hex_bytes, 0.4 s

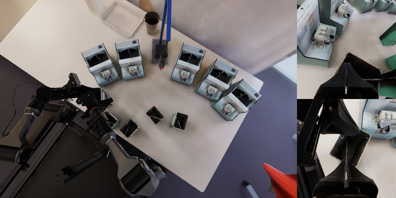R -254 848 129, -27 85 45, 85 -1 53, 2. L -283 858 198, 73 64 24, 49 -25 -84, 0. Camera 989, 1 98 17, 100 -1 0

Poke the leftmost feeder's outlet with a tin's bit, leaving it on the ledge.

8168485FF8748B37F1FFF80D80C7F1800800800FFF
